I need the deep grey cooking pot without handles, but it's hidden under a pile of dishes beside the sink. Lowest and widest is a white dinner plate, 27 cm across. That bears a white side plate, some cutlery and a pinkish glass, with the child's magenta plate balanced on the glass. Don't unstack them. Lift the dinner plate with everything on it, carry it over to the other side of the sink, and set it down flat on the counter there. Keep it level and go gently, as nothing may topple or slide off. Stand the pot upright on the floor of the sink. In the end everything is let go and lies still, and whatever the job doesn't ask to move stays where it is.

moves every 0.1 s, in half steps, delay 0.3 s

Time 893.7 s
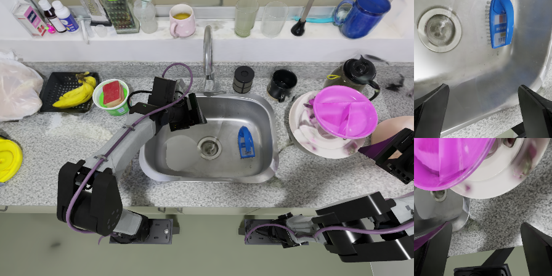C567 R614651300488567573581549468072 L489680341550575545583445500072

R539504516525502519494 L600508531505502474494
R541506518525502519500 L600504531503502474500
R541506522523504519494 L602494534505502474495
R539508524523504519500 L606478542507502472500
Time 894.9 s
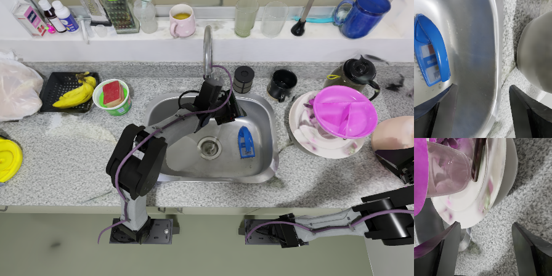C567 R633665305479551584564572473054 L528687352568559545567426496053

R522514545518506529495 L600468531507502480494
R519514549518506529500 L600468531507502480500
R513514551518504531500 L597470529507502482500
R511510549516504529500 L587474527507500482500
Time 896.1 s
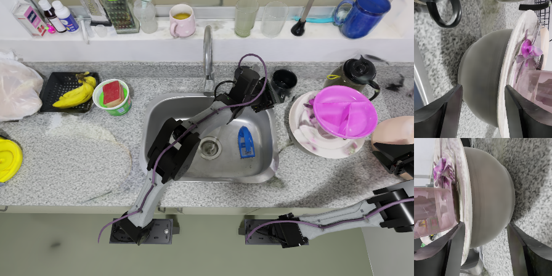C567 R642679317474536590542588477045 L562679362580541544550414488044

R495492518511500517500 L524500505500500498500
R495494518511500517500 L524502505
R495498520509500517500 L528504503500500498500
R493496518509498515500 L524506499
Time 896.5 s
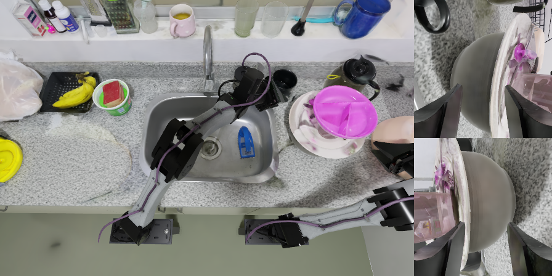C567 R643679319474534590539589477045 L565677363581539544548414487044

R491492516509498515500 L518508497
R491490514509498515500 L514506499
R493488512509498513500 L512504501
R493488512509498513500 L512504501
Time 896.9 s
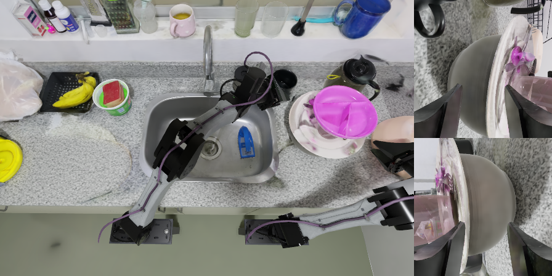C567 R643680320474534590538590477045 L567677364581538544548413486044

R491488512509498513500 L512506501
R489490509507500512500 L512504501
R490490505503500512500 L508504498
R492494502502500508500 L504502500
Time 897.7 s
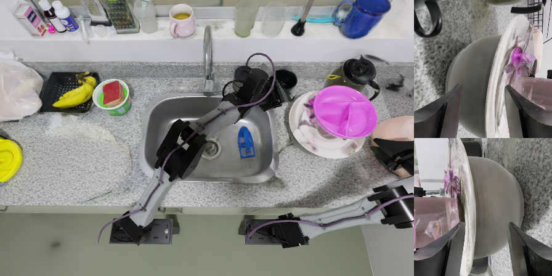C567 R643679321472528592534592482045 L569678363581538544548413487044

hold
hold
hold
hold
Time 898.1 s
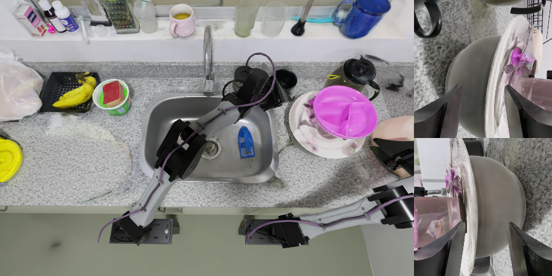C567 R643679321472528592533593482045 L569678364581538544548413487044

hold
R494504504 L502502496
R490506507500498500500 L505504490500502500500
R477510519500494500500 L511510481500506500500
R472508533500492494500 L518518469500508500500
R466508538502490494500 L522520459500510500500
R472502537503490490500 L524522457500510500500
R484490529505492486500 L520520463500510500500
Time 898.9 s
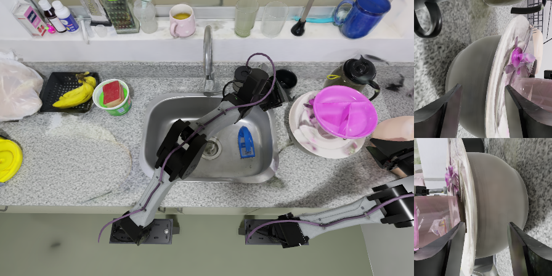C567 R640681322469528591530594481045 L569678363581538544548413487044

R493484524505494484500 L516510471502508498500
R495484520505496486500 L511508479502506498500
R495482518505496486500 L509510478502506498500
R493482518505496486500 L511508479502506498500
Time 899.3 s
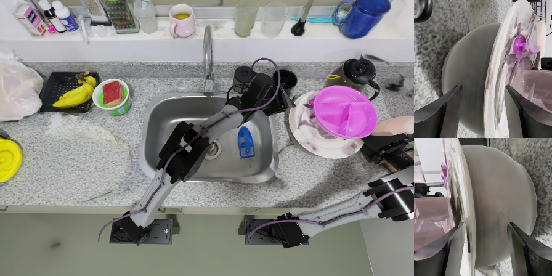C567 R633684328463528588528594482045 L573680358583539541548413486044

R495480518507496484500 L511508479502506498500
R495480516507496484500 L511506479502506498500
R495478516507496484500 L509506480502506498500
R495478514505496484495 L507506482
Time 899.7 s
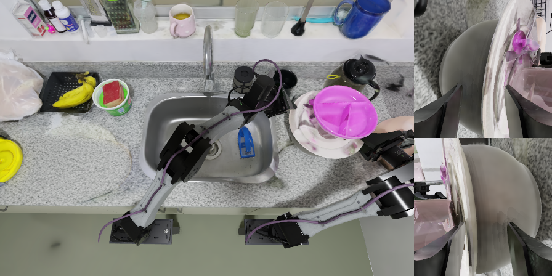C567 R631684330461528588528594482045 L574680357583539540548413486044

R495478514505496486495 L505506486
R495478512505496486500 L503506488
R497478510505496486500 L503506488
R500478508505498484500 L503506488
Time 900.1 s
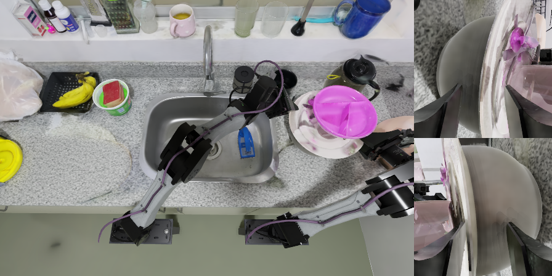C567 R631684331461528588528594483042 L575680356583539539548413485044

R500478508505498486500 L505504488
R500478508505498486494 L505496490502504498490
R500480506505498488494 L504492494502504498490
R502486502502498492500 L500492496502502498493
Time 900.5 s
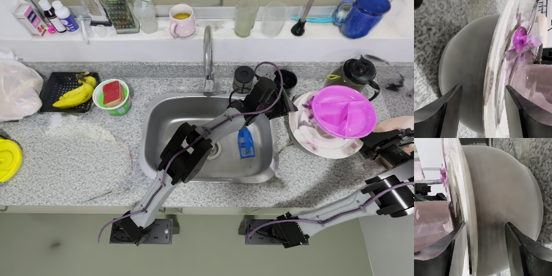C567 R631684331460528587529594483041 L575682355583539539548413485044

R502494500 L500494498
L498494498
L500490500
R502500498500500500490 L500490500502502500490
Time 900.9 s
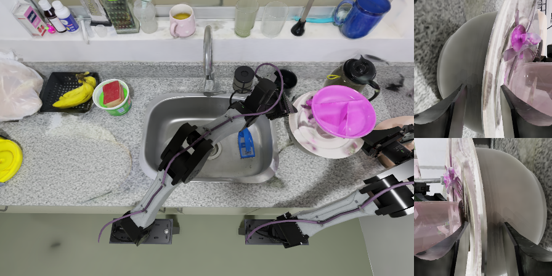C567 R630682332461528587534593485035 L575682354584539538547413484034

R502500498500500500490 L500492500502500500490
R502498498500500502493 L500492500502500500493
R500494500 L500492500
R500494500 L500492500
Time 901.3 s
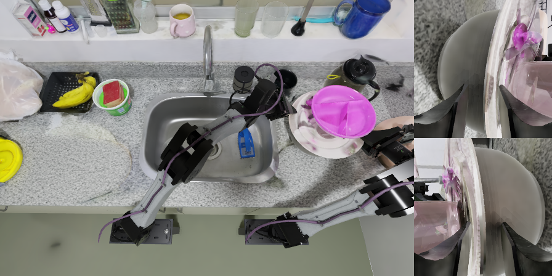C567 R631682332461530587536592485026 L575682354584539538547413484025

R500496500 L500492500
R500498500502502504490 L500492500500500500489
R500500500502502504490 L500492500500500500489
R498500500502500504493 L500492500500500500493
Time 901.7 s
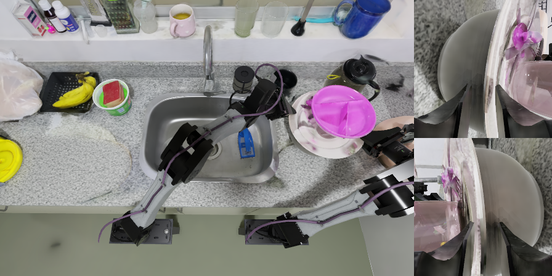C567 R631682332461530587536592485025 L575682354584539538547413484025

L500492502
L500492502
L500492500
R496500500500500504485 L500494500500500500486
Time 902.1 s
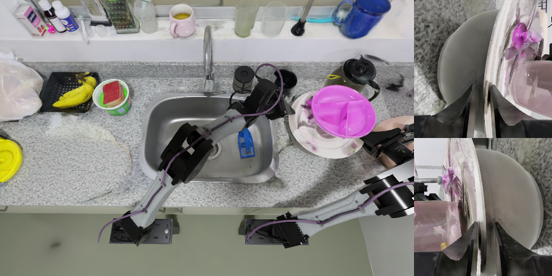C567 R631681332461530587536592485016 L575682354584539538547413484014

R496500500500500504485 L500492502500500500486
R496502502500500504494 L498500502500500500493
R496502502 L498502502502500500493
R496502502 L498502502502500500493
R496502502
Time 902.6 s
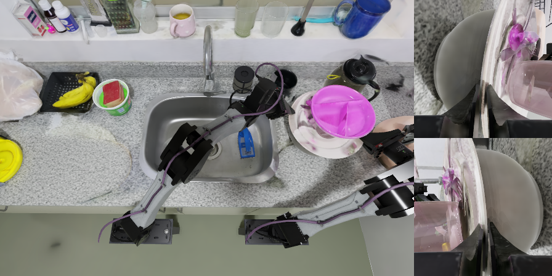C567 R631681332461529587535592484005 L576681354584538538546413484007

R496502502
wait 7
R508494498504502496497 L498490506502498498493
R520484495507504490497 L495478510504498496493
R528478494509504486497 L495470514506498494493
R538472492511506483497 L495460514506498492493
R532464494511504487497 L499452510508498492493
R522456499513502489497 L502442508511498491493
R518448501513502491497 L504430508511500489493
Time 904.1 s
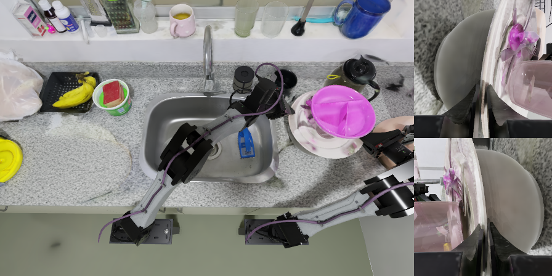C567 R631681332461529588534593485005 L576681354584538538547413484007

R514438501514502493497 L506420508511500487493
R514440501512502493497 L504422506511500489493
R512440499510502493497 L504424504509500490493
R512438499510502495497 L504422504507500490493
R512436499508502494497 L504420502506500492493
R510432499508502494497 L502416502506500492493
R510428499506500494497 L504414504506500492493
R510426501506500494497 L504412504506500492493
R510426503506502494497 L504410506506500492493
R510430503508502496497 L506410506508500492493
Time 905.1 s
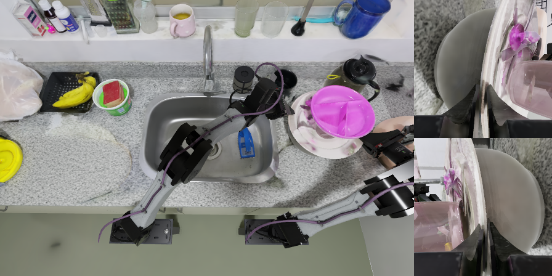C567 R631681331461530587534593483005 L575681353584540537548413486007

R510432503508502498497 L506412506509500490493
R510432503508502496497 L506416508509500490493
R510432505508502496497 L506420508511500491493
R510430505510502497497 L508420508511500489493
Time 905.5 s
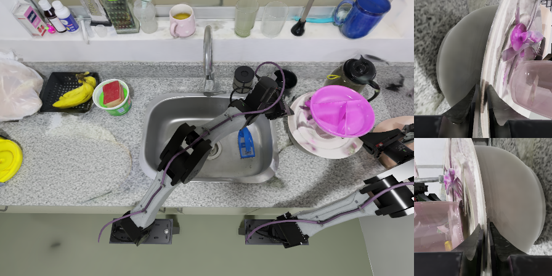C567 R630681331460532586534592481005 L574681353583544536550414488008

R510428505510502497497 L508422508511500489493
R510432503510502499497 L508422508511500489492
R510434503512502499497 L508420508511500489492
R510434503512502499497 L508420508511500489492
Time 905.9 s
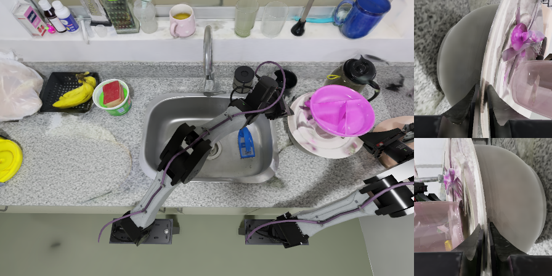C567 R630680331460533585534592480005 L574681353582544535551415489008

R510436503514504501497 L508420508511500489492
R510438503514504499497 L508422508513500489492
R508444502514502499497 L508430508513500489492
R506448504512502499497 L508436508511500489492
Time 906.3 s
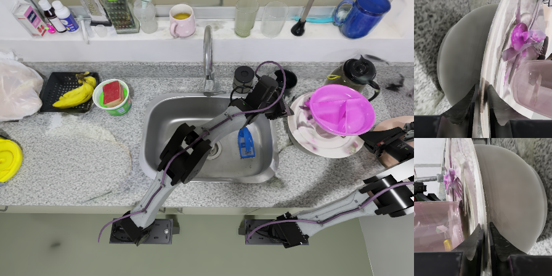C567 R630679331460535585535591479005 L574681353582545535551415489009

R504454504512502499497 L508444506509500488492
R502470500508502498497 L506462504507500490492
R502486498 L504480502502500492492
L506492500
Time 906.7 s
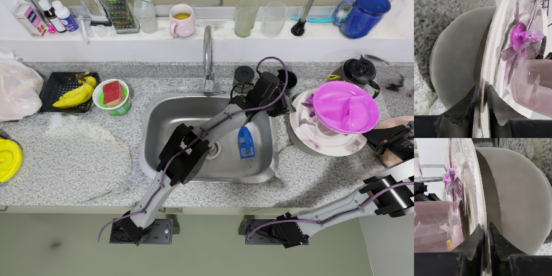C567 R631675332460532586534592482005 L575676354583543537550415486008

R504506498 L506500500
R504508498 L506502500
R504508498 L506502500
R502508498 L504504500
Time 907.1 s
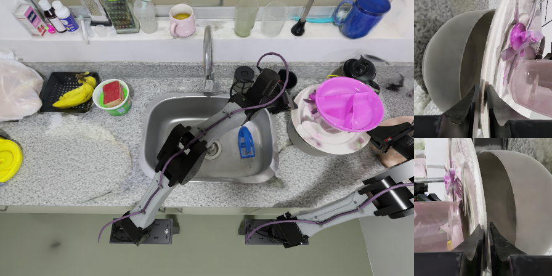C567 R631671332460530587535592484005 L575672354583540538549414484008

R502510500 L504508500
R500512500 L502510500
R500512500 L502512498
R500512500 L500512498
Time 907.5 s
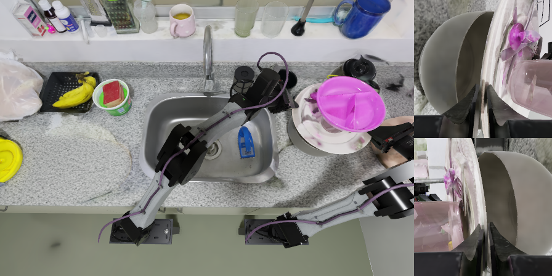C567 R631670332461529587534593485005 L575671354584538538547413483008

R482506505498496504497 L517514473496508500493
R465500510499492510497 L533516448494516498493
R451496511499490516497 L540522428492522498493
R441494511499488520497 L545528410492526496493
R422492506499486522497 L531532404492524498493
R404488503499482526497 L517530399492522498493
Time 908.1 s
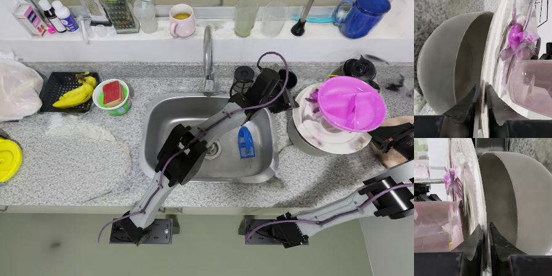C567 R631670332461528587534593485005 L575670354585538538546413483007

R384480500501480528497 L491526397492516502493
R372460499503478526497 L473516400494512502493
R384448504503480526497 L487504409496514502493
R380444502503480526497 L481502413496514500493
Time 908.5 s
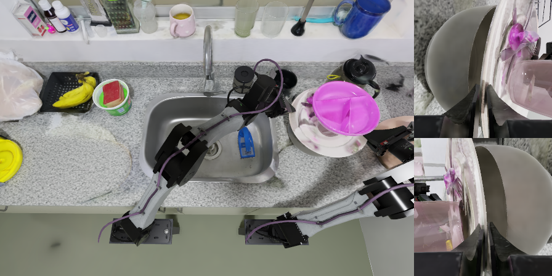C567 R629675331460530586535592484005 L573676352584538538546412486007

R374450497501480528497 L473506412496514500493
R366460491498480530497 L463514410494512502493
R360464491496480532497 L455516411494512504493
R362464489496480532497 L453516413494510504493
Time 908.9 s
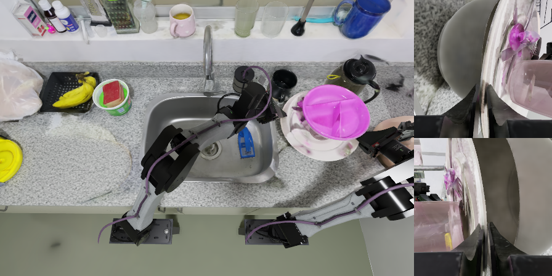C567 R620675328455530584537592487005 L563676346582538542546412489007

R366466489496480532497 L456518418494510504493
R368468489494480532497 L454520419494510504493
R367470487494480532497 L450524419492510504493
R371470485494482532497 L454524423492510504493
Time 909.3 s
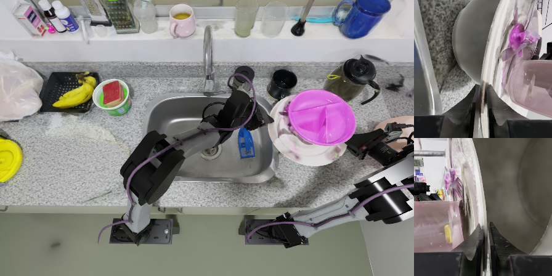C567 R608675326450530582536592489005 L550676341579539547548412492007

R369470485492482532497 L450524423492510504493
R369472485490482534497 L448524425492508504493
R375472485490482534497 L452526429492508504493
R375476485490482534497 L450526429490510501493
